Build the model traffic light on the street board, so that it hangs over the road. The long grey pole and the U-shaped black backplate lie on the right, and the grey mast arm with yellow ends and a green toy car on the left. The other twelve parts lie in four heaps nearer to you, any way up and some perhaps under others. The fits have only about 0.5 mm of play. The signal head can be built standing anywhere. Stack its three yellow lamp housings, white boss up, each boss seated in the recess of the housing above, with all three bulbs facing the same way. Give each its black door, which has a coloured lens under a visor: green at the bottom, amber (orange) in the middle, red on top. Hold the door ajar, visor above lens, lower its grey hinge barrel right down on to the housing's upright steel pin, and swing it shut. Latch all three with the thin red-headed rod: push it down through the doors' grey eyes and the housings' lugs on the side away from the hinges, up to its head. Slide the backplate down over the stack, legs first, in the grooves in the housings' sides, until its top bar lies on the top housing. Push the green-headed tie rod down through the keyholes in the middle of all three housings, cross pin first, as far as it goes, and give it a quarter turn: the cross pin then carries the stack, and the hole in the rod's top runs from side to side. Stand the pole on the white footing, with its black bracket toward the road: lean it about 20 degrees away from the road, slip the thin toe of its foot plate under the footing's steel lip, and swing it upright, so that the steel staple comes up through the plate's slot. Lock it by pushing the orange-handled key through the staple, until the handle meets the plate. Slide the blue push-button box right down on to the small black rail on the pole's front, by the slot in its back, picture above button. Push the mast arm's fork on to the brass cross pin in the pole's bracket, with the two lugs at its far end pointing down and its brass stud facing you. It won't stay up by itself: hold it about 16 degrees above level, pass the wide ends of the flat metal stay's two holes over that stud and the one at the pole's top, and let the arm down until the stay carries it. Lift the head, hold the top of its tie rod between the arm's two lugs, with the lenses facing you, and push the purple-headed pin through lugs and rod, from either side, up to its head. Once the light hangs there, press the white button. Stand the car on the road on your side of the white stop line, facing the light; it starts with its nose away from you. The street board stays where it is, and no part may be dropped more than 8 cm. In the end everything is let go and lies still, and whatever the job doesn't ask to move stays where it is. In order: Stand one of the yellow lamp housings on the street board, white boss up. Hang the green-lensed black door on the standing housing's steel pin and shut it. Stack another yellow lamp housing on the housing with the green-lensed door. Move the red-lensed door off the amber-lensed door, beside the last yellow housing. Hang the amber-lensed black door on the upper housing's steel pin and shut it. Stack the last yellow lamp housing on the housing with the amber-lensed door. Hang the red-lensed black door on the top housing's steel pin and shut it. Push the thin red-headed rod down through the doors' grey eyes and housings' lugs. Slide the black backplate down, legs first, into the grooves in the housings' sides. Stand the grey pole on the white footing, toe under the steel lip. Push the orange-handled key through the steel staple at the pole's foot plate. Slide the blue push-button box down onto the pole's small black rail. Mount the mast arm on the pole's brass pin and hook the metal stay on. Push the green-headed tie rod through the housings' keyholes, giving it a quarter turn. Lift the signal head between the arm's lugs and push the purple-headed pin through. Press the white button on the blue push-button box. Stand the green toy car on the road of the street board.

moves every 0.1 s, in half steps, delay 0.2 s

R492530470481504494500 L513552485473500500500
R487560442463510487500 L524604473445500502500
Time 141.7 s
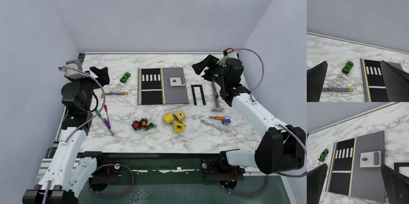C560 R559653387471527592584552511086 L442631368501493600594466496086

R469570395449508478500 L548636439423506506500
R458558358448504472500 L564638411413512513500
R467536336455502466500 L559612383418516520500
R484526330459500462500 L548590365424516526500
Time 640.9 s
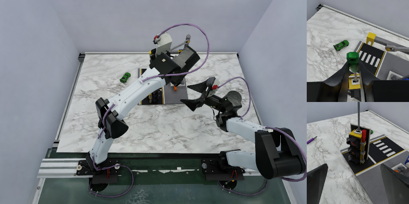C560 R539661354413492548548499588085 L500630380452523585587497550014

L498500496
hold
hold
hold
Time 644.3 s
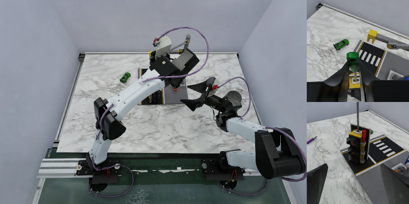C560 R539661354413492548548499588085 L500632379452522585587496550014

L506520504
L504518503
L504516503
L503512501
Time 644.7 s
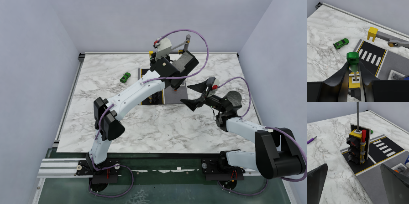C560 R539661354413492548548499588085 L500635379452522585587497550014

L503510501501502497490
L500512500
L500514500500500500490
L500508500
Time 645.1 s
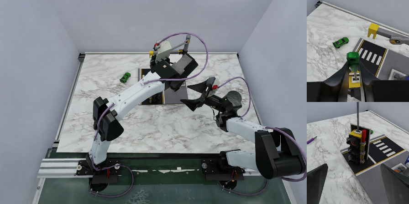C560 R539661354413492548548499588085 L500638379452522585587497550014

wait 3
L503506501
L504510503499502498490
L504514503
L504518503
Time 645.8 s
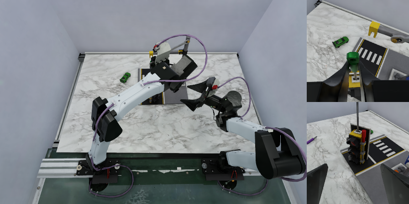C560 R539661354413492548548499588085 L500639379452522585587497550014

L504516503
L504516503
L504516503
L504518503
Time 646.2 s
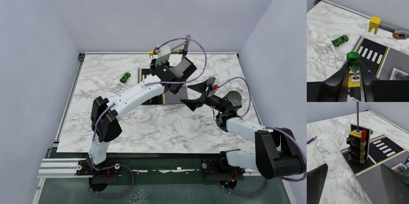C560 R539661354413492548548499588085 L500642379452522585587497550014

L504520503
L504524503
L504524503
L503522501
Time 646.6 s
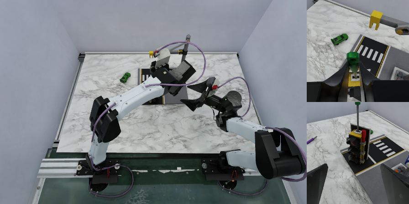C560 R539661354413492548548499588085 L500646379452522585587497550014

L501520502
L501518502
L503520501
L503520501
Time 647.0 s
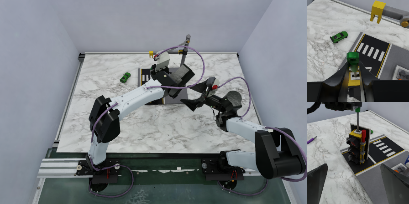C560 R539661354413492548548499588085 L500651379452522585587497550014

L504522503
L502524504
L503524501
L503524501
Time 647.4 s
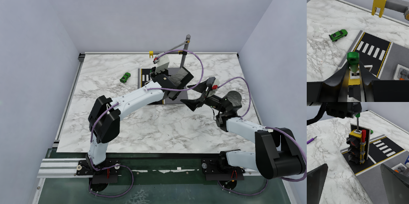C560 R539661354413492548548499588085 L500654379452522585587497550014

L501524502
L501524502
L501524502
L501522502
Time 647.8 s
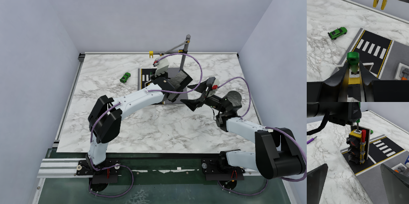C560 R539661354413492548548499588085 L500659379452522585587497550014

L501520502
L501520502
L501518502
L501518502
